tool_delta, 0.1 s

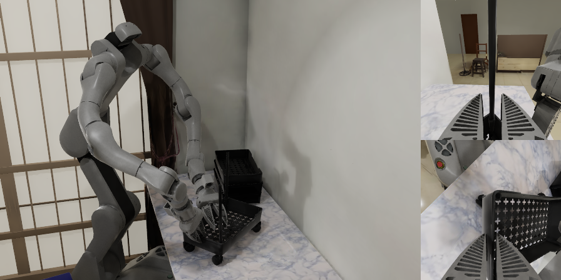R -40 959 1479, 28 86 42, 49 -50 71, 18. L 36 882 1450, 31 31 -90, -95 0 -32, 39. Camera 1061, 0 34 94, 100 0 0

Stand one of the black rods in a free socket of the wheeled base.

R500500500500500500497 L500500498500500500502
